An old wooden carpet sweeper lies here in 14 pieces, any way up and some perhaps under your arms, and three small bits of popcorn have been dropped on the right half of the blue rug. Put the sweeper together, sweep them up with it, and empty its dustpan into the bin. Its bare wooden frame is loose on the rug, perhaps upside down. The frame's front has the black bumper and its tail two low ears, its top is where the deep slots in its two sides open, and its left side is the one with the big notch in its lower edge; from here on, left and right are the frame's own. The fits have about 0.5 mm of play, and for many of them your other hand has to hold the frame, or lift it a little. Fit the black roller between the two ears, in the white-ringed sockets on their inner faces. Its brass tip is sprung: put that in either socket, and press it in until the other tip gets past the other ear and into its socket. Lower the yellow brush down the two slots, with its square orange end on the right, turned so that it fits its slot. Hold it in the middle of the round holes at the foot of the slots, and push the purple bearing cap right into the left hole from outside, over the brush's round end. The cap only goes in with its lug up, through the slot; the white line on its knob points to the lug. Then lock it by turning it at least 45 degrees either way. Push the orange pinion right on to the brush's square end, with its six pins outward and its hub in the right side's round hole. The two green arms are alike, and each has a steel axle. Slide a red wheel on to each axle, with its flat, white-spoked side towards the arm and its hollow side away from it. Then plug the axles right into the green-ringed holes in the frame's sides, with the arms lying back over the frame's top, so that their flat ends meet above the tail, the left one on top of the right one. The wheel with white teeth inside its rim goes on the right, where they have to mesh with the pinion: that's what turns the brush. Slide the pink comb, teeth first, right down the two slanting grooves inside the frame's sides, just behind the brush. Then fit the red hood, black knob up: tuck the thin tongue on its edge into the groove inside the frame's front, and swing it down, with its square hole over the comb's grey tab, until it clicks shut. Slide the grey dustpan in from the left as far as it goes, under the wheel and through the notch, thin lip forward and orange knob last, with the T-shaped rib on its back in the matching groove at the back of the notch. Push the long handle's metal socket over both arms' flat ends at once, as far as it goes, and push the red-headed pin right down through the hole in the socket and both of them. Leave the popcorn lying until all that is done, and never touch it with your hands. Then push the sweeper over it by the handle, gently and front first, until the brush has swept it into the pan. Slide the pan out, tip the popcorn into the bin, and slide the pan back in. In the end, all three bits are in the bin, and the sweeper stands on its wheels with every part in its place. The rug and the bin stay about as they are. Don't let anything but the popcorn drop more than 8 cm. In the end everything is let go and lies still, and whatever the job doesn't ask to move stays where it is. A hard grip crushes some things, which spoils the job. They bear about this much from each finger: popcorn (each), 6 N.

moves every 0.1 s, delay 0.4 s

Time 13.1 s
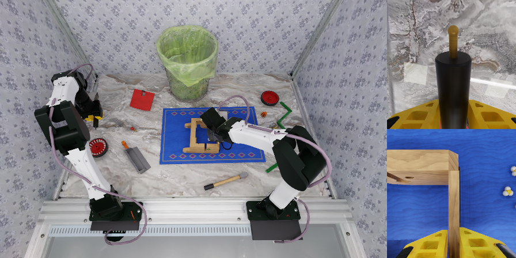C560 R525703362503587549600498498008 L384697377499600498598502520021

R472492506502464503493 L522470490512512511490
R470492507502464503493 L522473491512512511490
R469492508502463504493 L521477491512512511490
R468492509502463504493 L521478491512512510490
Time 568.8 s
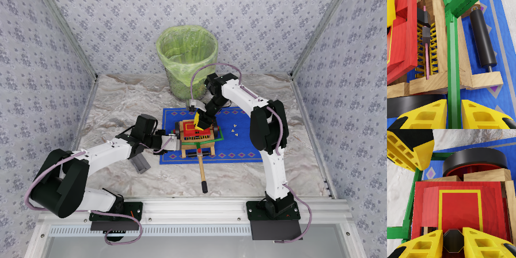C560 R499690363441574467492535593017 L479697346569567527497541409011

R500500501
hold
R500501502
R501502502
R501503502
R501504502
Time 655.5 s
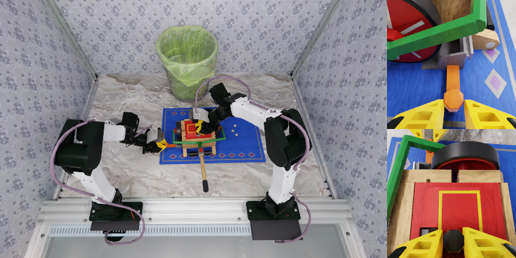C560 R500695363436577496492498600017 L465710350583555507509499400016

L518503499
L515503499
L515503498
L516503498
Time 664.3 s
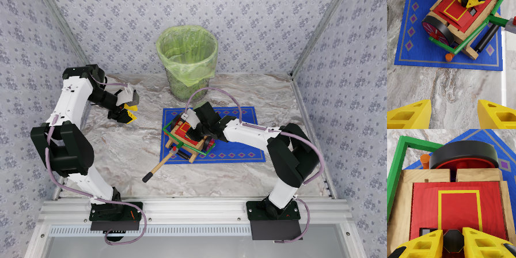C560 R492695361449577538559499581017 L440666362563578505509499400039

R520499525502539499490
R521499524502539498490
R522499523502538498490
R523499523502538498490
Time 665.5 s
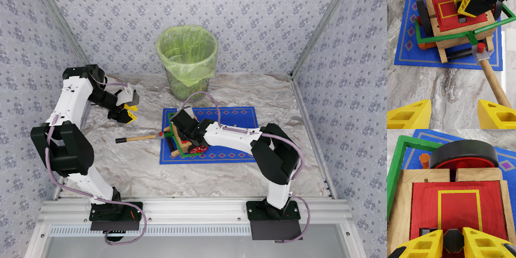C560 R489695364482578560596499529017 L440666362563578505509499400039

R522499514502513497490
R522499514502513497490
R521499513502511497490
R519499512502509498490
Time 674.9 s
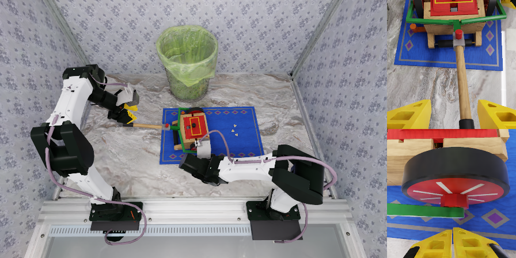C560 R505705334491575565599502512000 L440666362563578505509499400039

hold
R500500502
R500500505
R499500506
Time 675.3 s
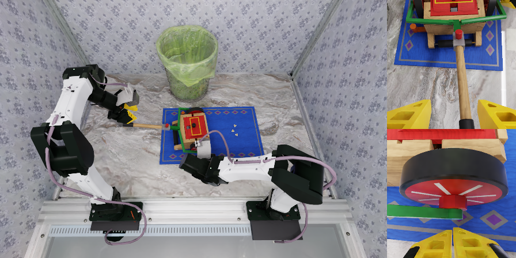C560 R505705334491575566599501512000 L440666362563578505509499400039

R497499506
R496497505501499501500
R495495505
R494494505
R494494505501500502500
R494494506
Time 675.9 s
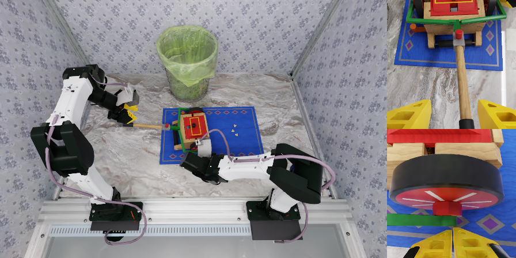C560 R507706336493575566599499511000 L440666362563578505509499400039

R494494507502501503500
R493494507502501503500
R493493508502501503500
R493493508502501503500
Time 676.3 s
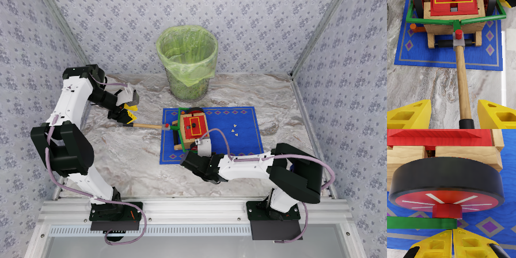C560 R507706337493575566599499512000 L440666362563578505509499400039

R492492509502501504500
R492491509502501504500
R492491510502501504500
R491491509502501504500
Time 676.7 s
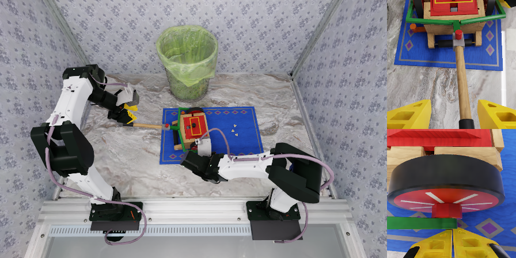C560 R507706337493575566599498512000 L440666362563578505509499400039

R491491508502501504500
R490491507502501504500
R490491507502501505500
R490491507502501505500
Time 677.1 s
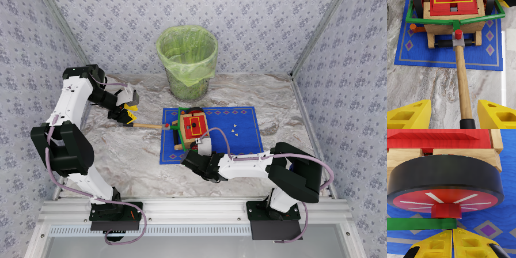C560 R507706338494574566599498512000 L440666362563578505509499400039

R490490507502501504500
R490491506502500504500
R492492504502500504500
R496495502
R497496501
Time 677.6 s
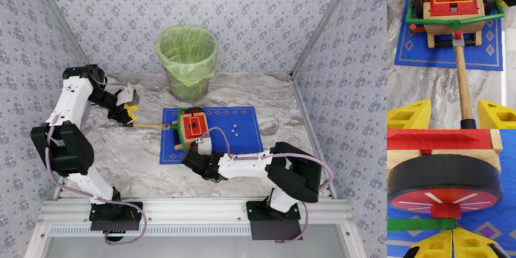C560 R507706339494574567599498511000 L440666362563578505509499400039

R497496501
R497496501
R497497501
R498497500
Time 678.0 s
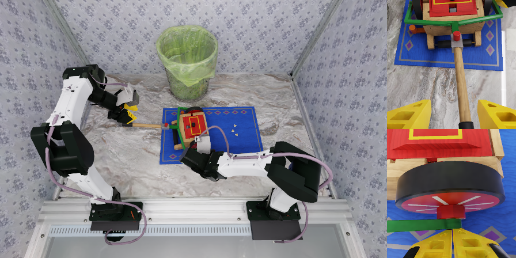C560 R506705340493574567599499511000 L440666362563578505509499400039

R499498500
hold
hold
hold
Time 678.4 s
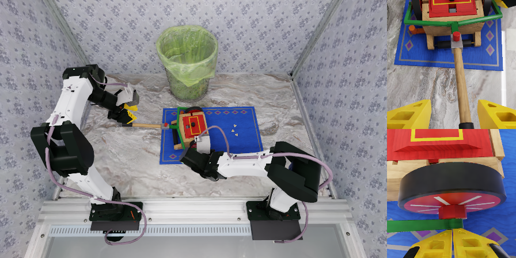C560 R505705340492573568599501511000 L440666362563578505509499400039

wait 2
R500500492499497499500 L503508497
R500502485498494499500 L507516495500498500500
R505490479497494499514 L508522493499497500500
R513480475497494498510 L508518493501496500500
R519485475495495495507 L508506496504497500500
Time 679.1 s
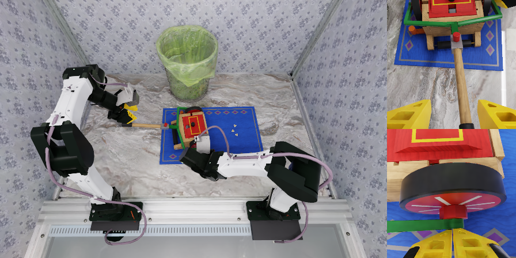C560 R505705340492573568599501511000 L440666363563578505509499400039

R527488473494496490514 L509502497505497500500
R533492472492497486514 L509503497505497500500
R533488470492498486508 L509506495503498500500
R528488475493499488500 L508503495503498500500
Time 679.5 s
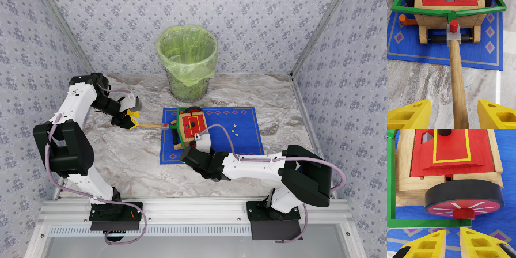C560 R502695339483569570599510514011 L441675361563578503513494401039

R526489478494499489516 L507498497504499500500
R526495480494500489516 L506494497504500500500
R526498480494500489508 L506492497504501500500
R523497481494500490500 L506492496
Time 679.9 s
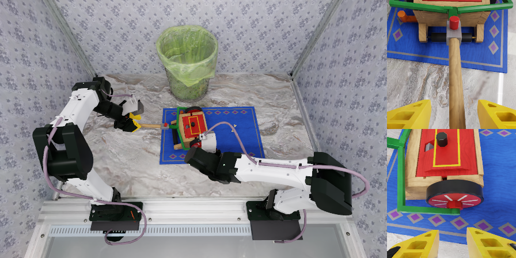C560 R507686334482570569598509516024 L442679360562578506516495401039

R521499483494499490500 L506493496
R519501485494499490500 L505494496
R518504485494499490500 L503497497
R517504485495499491500
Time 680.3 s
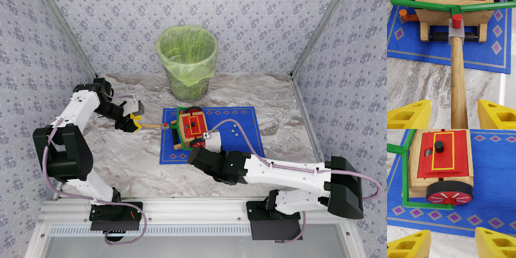C560 R510680331483570569598508516039 L442680360562578508517496402039

R516504485495499491500
R516503486495500492500
R515504488495500492500
R515507489495500492500
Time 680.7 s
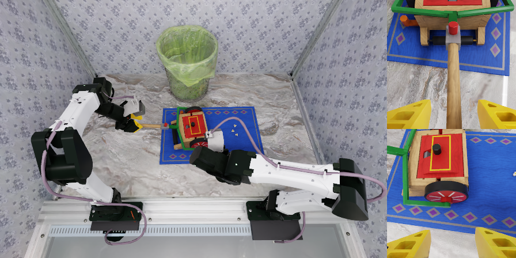C560 R512676330484571569598507516039 L443678360562578509516499401039

R514509489495499491500
R513510489495499491500
R512510490496499492500
R512510490496499492500
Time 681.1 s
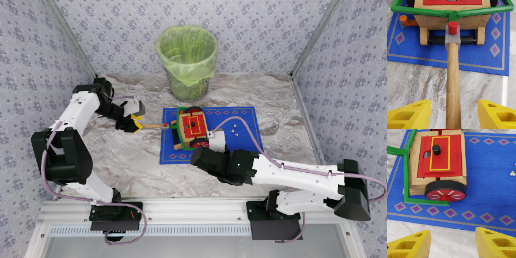C560 R513674329484571568598507516039 L443678359562578509516498401039

R511510491496499493500
R510509493496500494500
R508507495497500495500
R505505496498500497500
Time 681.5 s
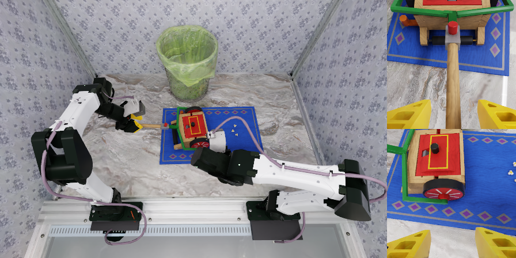C560 R513674328485572568599505516039 L443678359562578509516498401039

R502504497
R500503499
R500502499
R500502499
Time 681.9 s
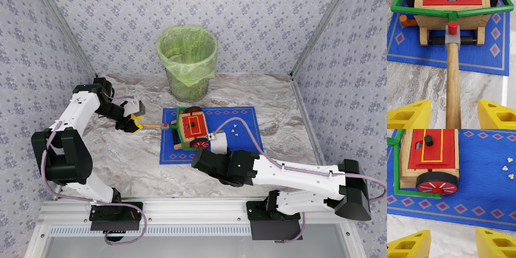C560 R516676326488574566599501516039 L443678359562578509516498401039

R500502499
R500502500
R500502500
R500502499
R499502500
R500502500
R500502500
hold
L499505500500499499500
L498508501501499499500
L497510502
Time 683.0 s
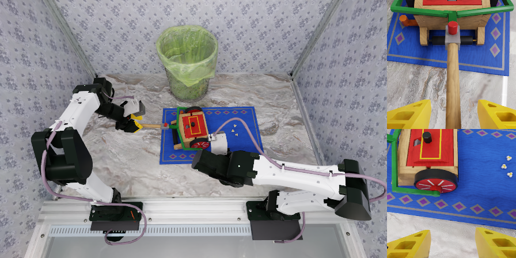C560 R516676326489574566599501516039 L443678359562578509516498401039

L497505504503499499500
L499503504503499499500
L501504503
L502504503
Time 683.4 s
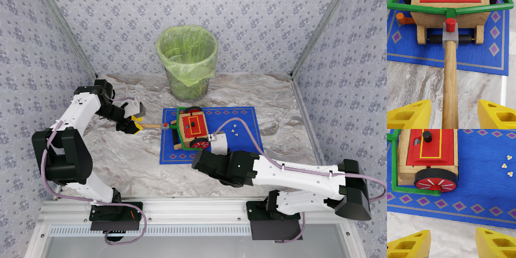C560 R516676326489575566599500516039 L443680359562578508516497401039

L502502503
L503501503
L504502502
L503502502501501499493
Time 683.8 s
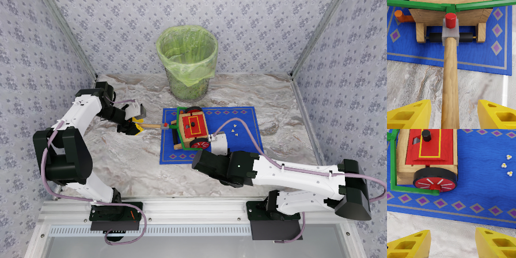C560 R516676326489575566599500516039 L443683359563577509516498401039

L503501501501501499493
L502501501501501499495
L502501502
L502501501
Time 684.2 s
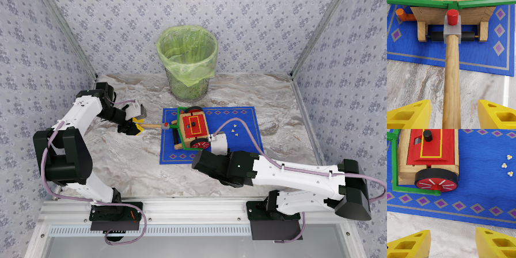C560 R516676326489575566599500516039 L444683359563577510517499402038

L502502501
L502502500500501500492
L501502500500501500492
L500501501500500500495
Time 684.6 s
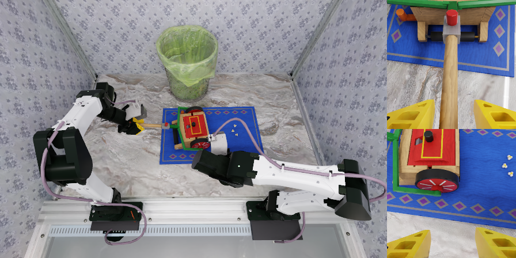C560 R516676326489575566599501516039 L444683359563577510517499401033

hold
hold
hold
L499502499499500500475
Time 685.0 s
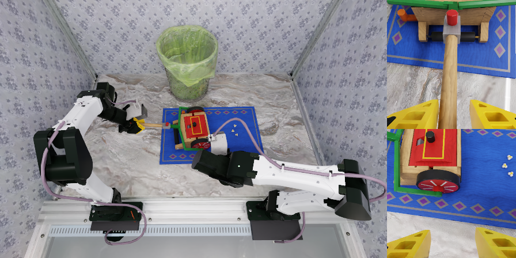C560 R516676326489575566599501516039 L445683360563577511517500401026

L499501500499500500475
L499501498498500500487
L499501499498499500487
L499501499499499500487
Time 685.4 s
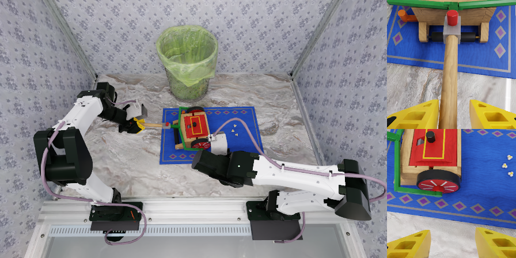C560 R516676326489575566599501516039 L445683360563577511516501401020

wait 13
L501497500499500502490
L503494500499500504490
L506492502499500504490
L510491504499501505490
L515491507500502505490
L519492509500503504490
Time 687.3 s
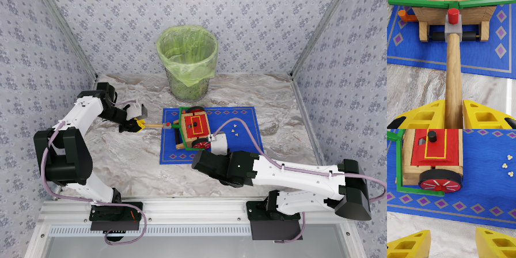C560 R516676326489575566599501516039 L445683360564576511516501401014

L521492511501504503490
L522492512502504502490
L523492513503504502490
L523492514504504502490
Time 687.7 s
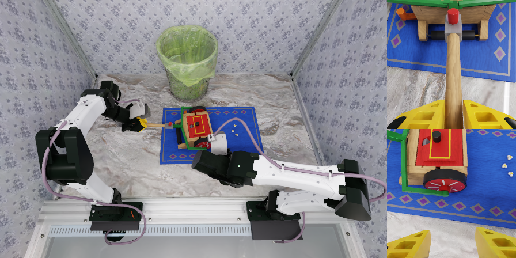C560 R516676326489575566599501516039 L448683360562578509516499401014

L524493514504505502490
L525493515505505502490
L526493515505505502490
L525493515505505501490
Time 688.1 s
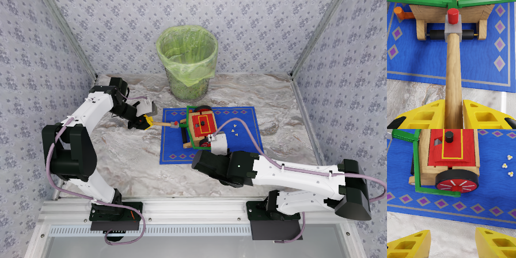C560 R516676326489575566599501516039 L454683362562578506514497401014

L519493513505504501490
L517493512505504501490
L516493511505504501490
L517493511505504501490
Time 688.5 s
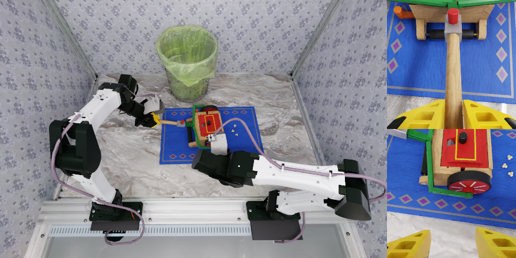C560 R516676326489575566599501516039 L461683365562579504511496401014

L515493510505503501490
L513493509505503501490
L513493509505503501490
L515493509505503501490
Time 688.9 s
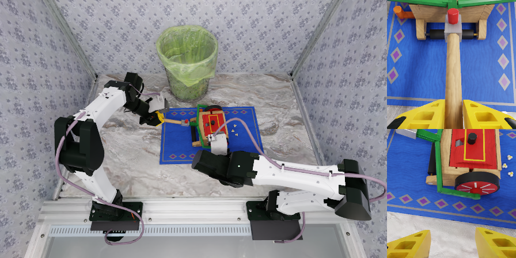C560 R516676326489575566599501516039 L465683366562579502509496400014

L516493508505502501490
L514493508505502501490
L510493508506502501490
L507493508505502501490
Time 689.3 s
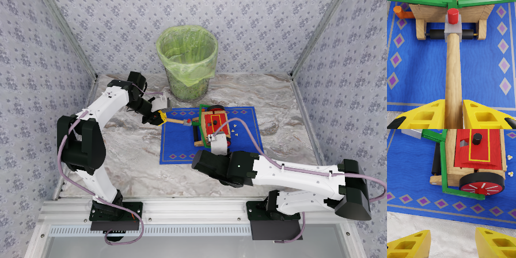C560 R516676326489575566599501516039 L467683366562579502508496400014

L506493508506503501490
L506493508506503501490
L506493508505503501490
L505493507505502501490
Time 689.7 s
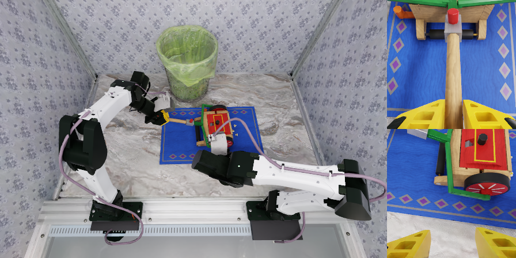C560 R516676326489575566599501516039 L470683367562579502508496400014

L502494506504501501490
L499495504504501500490
L499495504503500500490
L499495503
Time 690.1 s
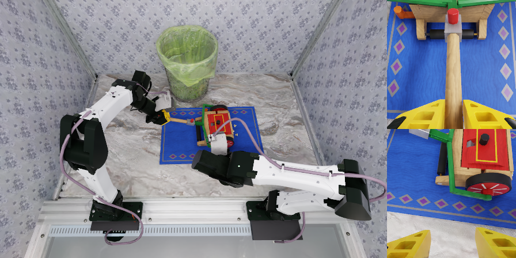C560 R516676326489575566599501516039 L471682367561579502507497400014

L499496503
L499496502
L499497501
L499497501
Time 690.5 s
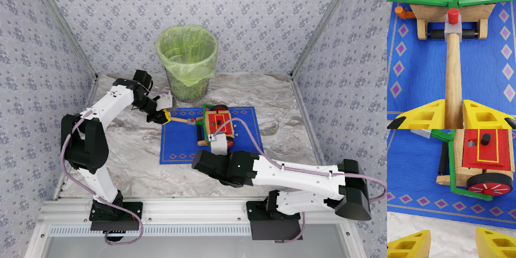C560 R516676326489575566599501516039 L471682368560580502506498400014

L499497500
L499497500
L499497500
L500497500
L500497500
L500497500
L500498500
L500497500
L501498500
L505497500
L510497499501500499490
L515497500
L520497500
L526497501
L529498501
L530500501
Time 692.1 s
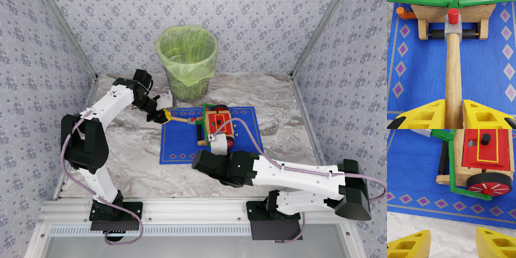C560 R516676326489575566599501516039 L472682368560580503506499400014

L530502502
L530503503
L532505504
L534507505499500497490
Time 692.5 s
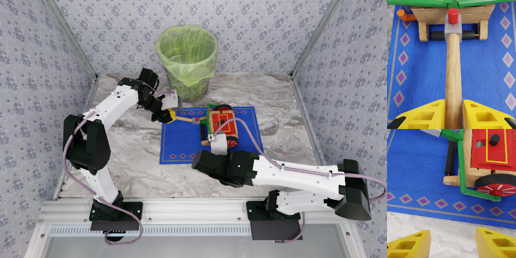C560 R516676326489575566599501516039 L477680368560580504505501400014

L535508505499500496490
L536508505499500496490
L536508506499500496490
L537508506499501496490
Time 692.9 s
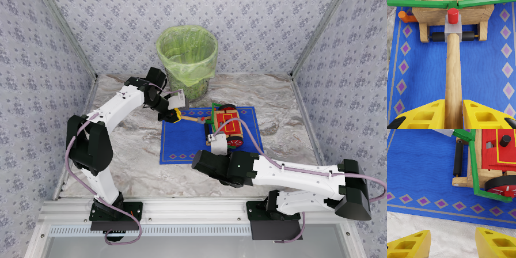C560 R516676326489575566599501516039 L483679368558581505507502400014

L536508506499501496490
L537508506499501496490
L536508505499501496490
L529508505499500496490
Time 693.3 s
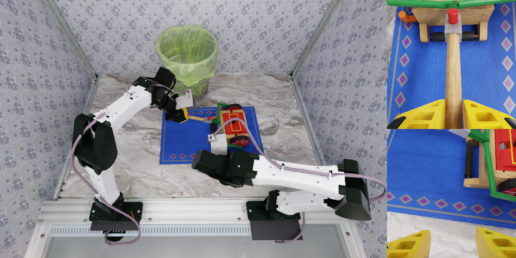C560 R516676326489575566599501516039 L491679368558581506507502400014

L527509504499500496490
L525508505500501497490
L526508505500501497490
L524508505500501497490
